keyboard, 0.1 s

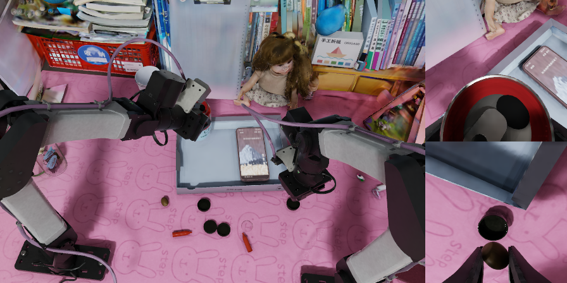R 203 779 401, 0 100 0, 89 0 46, 20. L -40 705 583, 50 66 57, 75 1 -66, 64. Camera 834, 0 81 58, 100 0 0

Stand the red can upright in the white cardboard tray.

R> x12 L> x7
